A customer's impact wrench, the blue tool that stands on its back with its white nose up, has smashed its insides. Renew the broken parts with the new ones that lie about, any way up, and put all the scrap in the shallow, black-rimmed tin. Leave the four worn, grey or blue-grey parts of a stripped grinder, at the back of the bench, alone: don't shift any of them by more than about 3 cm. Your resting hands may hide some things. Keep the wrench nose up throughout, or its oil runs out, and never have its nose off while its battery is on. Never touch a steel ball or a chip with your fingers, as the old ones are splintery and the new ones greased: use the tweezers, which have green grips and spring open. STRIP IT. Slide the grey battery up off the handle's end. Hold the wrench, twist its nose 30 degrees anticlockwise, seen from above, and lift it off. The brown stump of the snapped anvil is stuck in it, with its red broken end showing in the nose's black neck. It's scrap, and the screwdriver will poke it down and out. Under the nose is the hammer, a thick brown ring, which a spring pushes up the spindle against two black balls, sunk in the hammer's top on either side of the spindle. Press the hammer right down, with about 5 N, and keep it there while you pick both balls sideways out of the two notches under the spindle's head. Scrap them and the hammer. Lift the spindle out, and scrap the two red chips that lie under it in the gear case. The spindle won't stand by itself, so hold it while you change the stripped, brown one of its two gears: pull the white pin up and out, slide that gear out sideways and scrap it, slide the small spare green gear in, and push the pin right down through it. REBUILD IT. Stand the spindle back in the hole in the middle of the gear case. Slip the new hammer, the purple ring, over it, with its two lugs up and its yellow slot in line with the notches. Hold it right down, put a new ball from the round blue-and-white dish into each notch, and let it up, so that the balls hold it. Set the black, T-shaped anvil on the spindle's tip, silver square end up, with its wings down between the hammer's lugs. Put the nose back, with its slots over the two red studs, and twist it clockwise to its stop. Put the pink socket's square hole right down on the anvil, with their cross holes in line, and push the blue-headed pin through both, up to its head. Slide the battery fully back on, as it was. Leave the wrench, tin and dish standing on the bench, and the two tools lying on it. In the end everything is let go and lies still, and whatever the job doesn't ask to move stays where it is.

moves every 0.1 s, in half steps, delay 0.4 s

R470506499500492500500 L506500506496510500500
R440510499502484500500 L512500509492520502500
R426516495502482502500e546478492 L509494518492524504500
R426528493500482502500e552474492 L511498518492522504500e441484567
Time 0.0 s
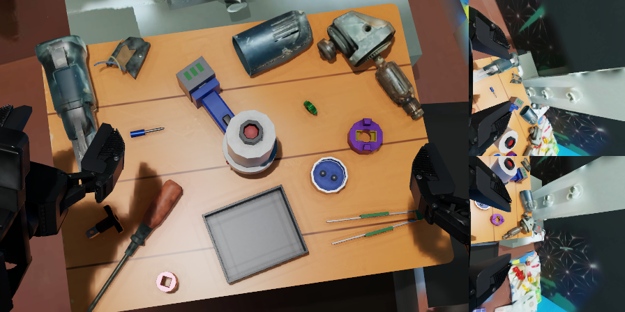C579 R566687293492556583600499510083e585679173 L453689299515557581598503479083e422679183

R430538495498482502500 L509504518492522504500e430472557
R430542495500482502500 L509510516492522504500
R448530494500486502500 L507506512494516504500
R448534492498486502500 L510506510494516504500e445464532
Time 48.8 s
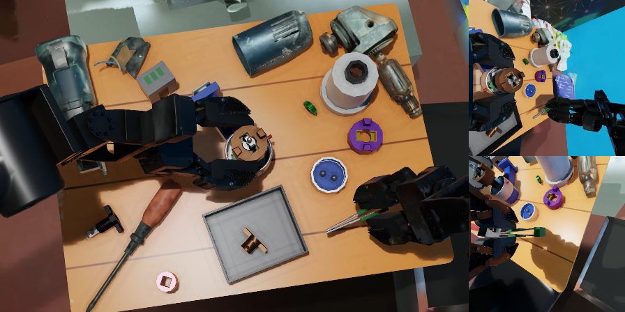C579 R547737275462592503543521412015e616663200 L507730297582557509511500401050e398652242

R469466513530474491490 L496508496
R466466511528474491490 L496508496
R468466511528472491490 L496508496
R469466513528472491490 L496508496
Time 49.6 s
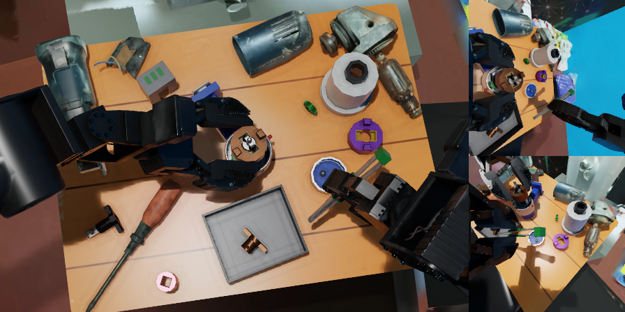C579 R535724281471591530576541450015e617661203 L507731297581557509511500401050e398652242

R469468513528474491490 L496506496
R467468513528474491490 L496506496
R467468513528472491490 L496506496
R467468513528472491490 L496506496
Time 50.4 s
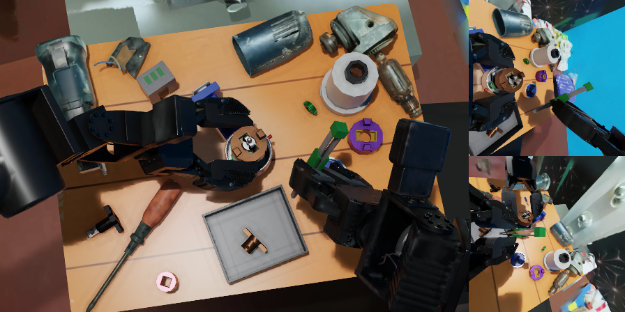C579 R525713286469580552592539495015e617660208 L507731297581557509511500401050e398652242

R466470511528472489490 L496506496
R465470514526472491490 L496506496
R467472513526474491490e493504512 L496506496
R467472515528474491490e492506510 L496506496
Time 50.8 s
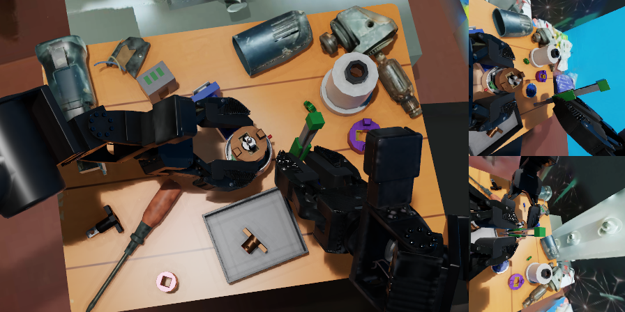C579 R519707290464569562593529522015e617659211 L507731297581557509511500401050e398652242

R467476513526476491490 L496506496
R478484507516486493490 L496506496
R478492505514486495514 L496506496
R476496509518482493508 L496506496
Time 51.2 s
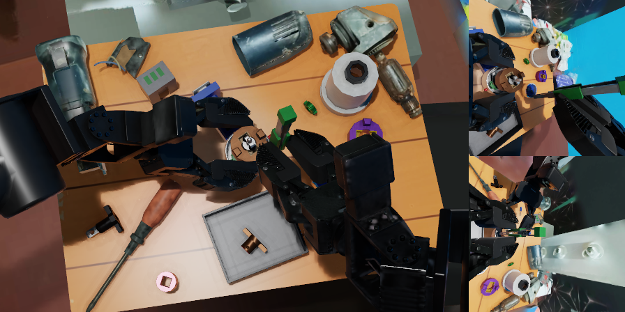C579 R512702293456560567589516544015e616659213 L507731297581557509511500401050e398652242

R480502507516484493506 L496506496
R490502504508492498500 L496506496
R496506502 L496506496
R500508502 L496506496
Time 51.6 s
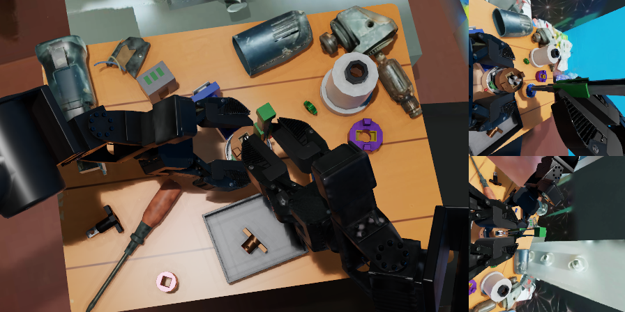C579 R508699295451553569583504555019e615660215 L507731297581557509511500401050e398652242

R500514500 L496506496
R498514500 L496506496
R498514500 L496506496
R498508500 L496506496
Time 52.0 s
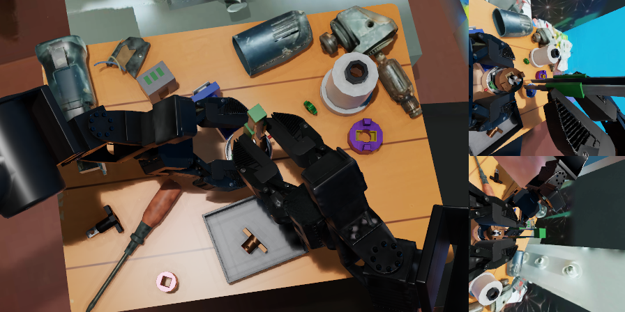C579 R506699296448550570580500560023e615660216 L507731297581557509511500401050e398652242

L496506496
L496506496
L496506496
L496506496
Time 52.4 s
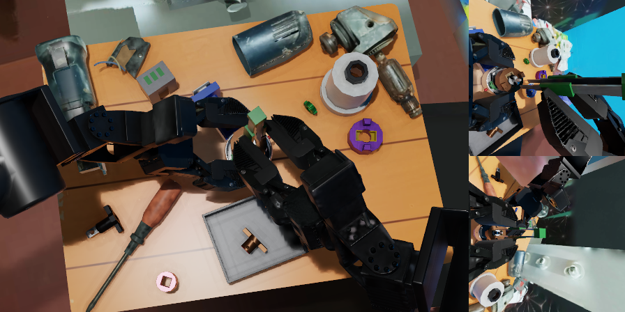C579 R506702296448550570580500560023e615660215 L507731297581557509511500401050e398652242

L496506496
L496506496
L496506496
L496506496
R498510502 L496506496
R498522502502500498500 L496506496
R500532498 L496506496
R500536496 L496506496
R502528496 L496506496
R502520498 L496506496
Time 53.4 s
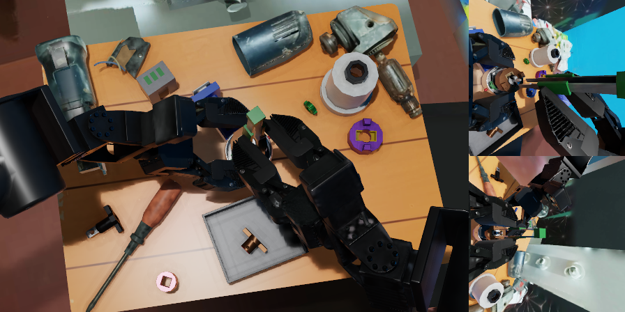C579 R506703296448549570580499560023e614661215 L507731297581557509511500401050e398652242

R500510498498500500485 L496506496
R500506498498500500485 L496506496
R500502498500500500487 L496506496
R502502498500500500489 L496506496
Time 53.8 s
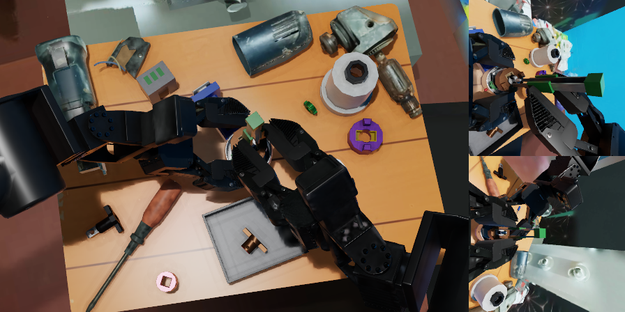C579 R506709296449550570580499560023e614662214 L507731297581557509511500401050e398652242

R500502498500500500489 L496506496
R502502498498500500489 L496506496
R506500494 L496506496
R508498490 L496506496
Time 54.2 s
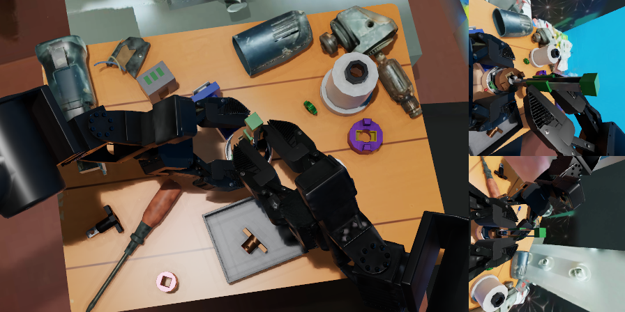C579 R505709296448550570580499560020e613662214 L507731297581557509511500401050e398652242

R511492485 L496506496
R511484483 L496506496
R508462490 L496506496
R502446494 L496506496
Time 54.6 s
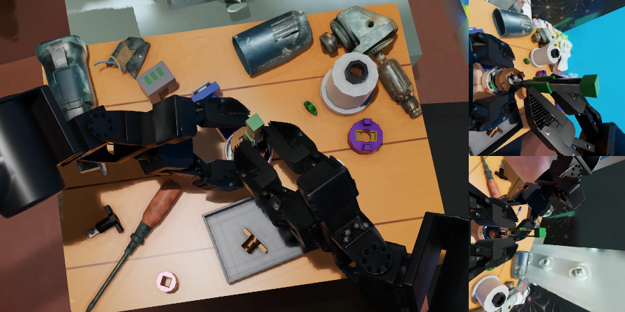C579 R506710295448550569580499560020e614662213 L507731297581557509511500401050e398652242

R498456502 L496506496
R498480504 L496506496
L496506496
L496506496
